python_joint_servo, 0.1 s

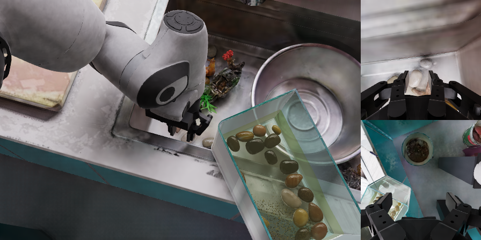R joints 0 -40 1 -154 0 114 45, 333 -306 500, -1 -1 -100, -100 0 1, 85. L joints -5 57 -14 -103 -4 146 112, 516 79 66, -27 -18 -95, -23 97 -12, 34. Camera 297 -77 1031, 24 17 -96, 59 -81 0
right.servo_j([-0.006, -0.691, 0.013, -2.682, -0.007, 1.984, 0.789])
right.gripper.move(0.085)
left.servo_j([-0.093, 0.988, -0.248, -1.794, -0.078, 2.544, 1.961])
left.gripper.move(0.034)

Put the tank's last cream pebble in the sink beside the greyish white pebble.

left.servo_j([-0.067, 0.880, -0.268, -1.851, -0.086, 2.490, 1.956])
